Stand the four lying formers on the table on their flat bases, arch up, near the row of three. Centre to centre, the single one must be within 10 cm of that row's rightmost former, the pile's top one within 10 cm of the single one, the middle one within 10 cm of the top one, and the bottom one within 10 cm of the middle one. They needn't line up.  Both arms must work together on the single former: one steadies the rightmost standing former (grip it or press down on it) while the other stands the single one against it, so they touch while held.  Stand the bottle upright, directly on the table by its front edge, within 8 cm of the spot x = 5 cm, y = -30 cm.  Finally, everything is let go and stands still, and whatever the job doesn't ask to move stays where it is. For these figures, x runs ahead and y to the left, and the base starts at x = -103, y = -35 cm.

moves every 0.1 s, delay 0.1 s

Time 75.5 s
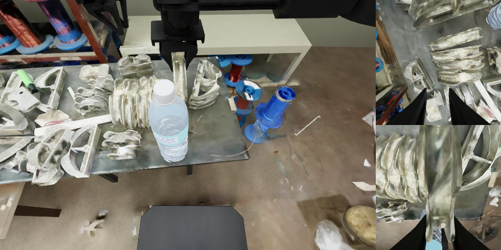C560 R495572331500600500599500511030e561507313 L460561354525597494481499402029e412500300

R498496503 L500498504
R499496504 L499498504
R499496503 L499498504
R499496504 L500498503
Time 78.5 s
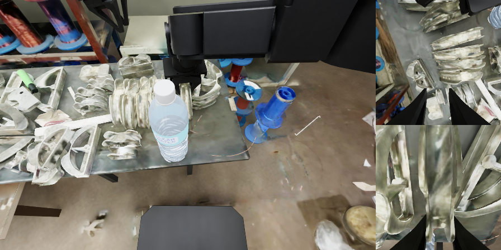C560 R499594331499600499599501516030e565523313 L460561355525597495481499402029e413499300

R520505504501501499490e515495499
R520504504e515494499
R522503505
R521503505
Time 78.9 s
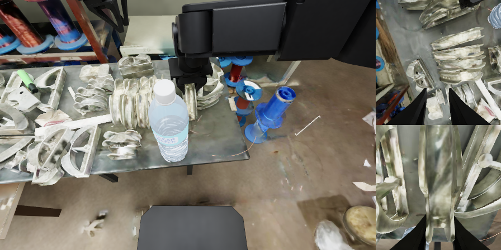C560 R502594331499600499599501516030e567522313 L460561355525597495481499402029e413499300

R521504505
R520503505
R520503505
R516503505
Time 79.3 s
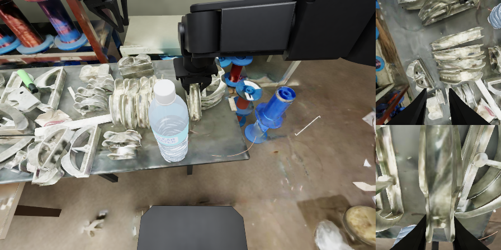C560 R505594331499600499599501517030e570521313 L460561355525597495481499402029e413499300

R512503504
R501503501501502498490
R493503499501503498490
R481503496501503499490
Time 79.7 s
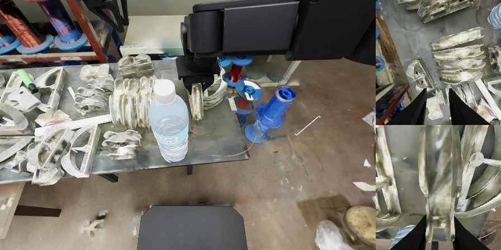C560 R506594332500600500599500514030e570521313 L460561355525597495481499402029e413499300

R473504492
R477505490
R482505492499501501490
R486506494
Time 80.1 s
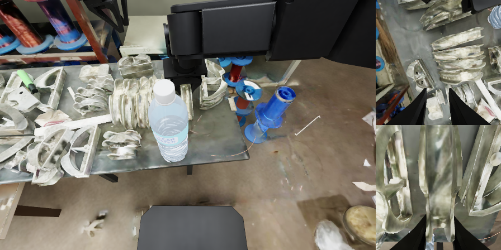C560 R499594330502600502599498512030e562522313 L460561355525597495481499402029e413499300

R484506493
R484505492
R491505494
R495507496
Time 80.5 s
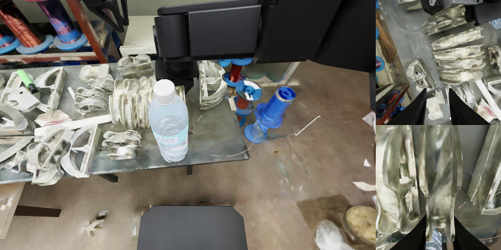C560 R494594329502600502599498512030e558523314 L460561355525597495481499402029e413499300

R494509496498502501490
R492510494
R490509493
R493508495
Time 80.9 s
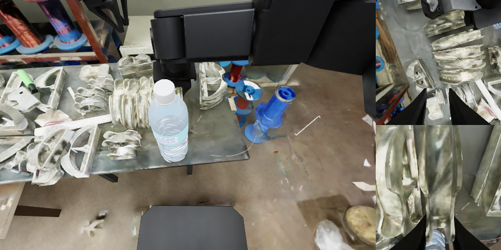C560 R492596329502600501599498511030e556524313 L460561355525597495481499402029e413499300

R496509496
R498508496
R498507496
R498505497
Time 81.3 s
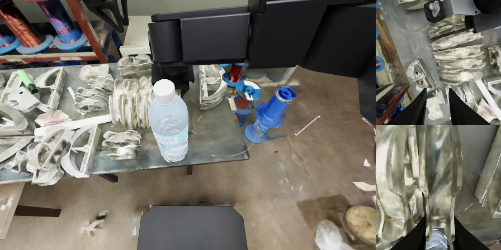C560 R492597329502600501599498510030e555526313 L460561355525597495481499402029e413499300

R498504497
R498504496
R498504496
R498504497
R499502498
hold
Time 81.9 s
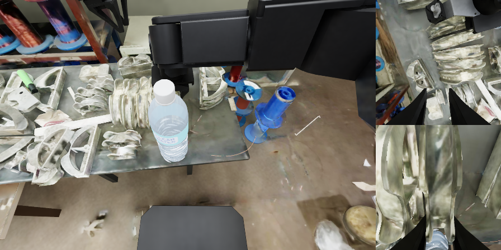C560 R492598328501600500599499510030e555527313 L460561355525597495481499402029e413499300

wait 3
R500500500500500500514
R500500500500500500512
R500500500500500500510
hold
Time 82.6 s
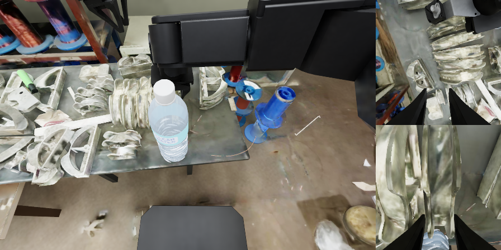C560 R491597328501600501600499510040e555527313 L460561355525597495481499402029e413499300

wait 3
R501494500
R501486500
R507475502500500503500
R513463504501500505500
